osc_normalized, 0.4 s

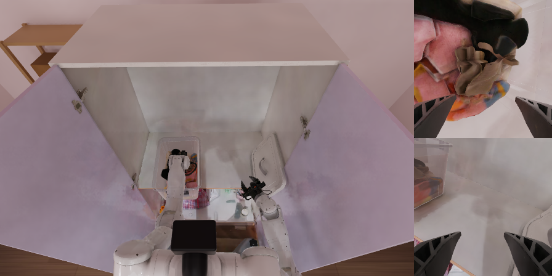R 504 -246 197, 85 36 -38, 46 -86 22, 51. L 625 144 182, 54 2 -84, 84 2 54, 69. Camera -73 -45 1312, 63 4 -78, 5 -100 -1

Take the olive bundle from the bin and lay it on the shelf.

[0.000, 0.000, 0.000, 0.000, 0.000, 0.000, -0.35, 0.008, 0.052, -0.273, 0.003, -0.153, -0.009, -1.00]
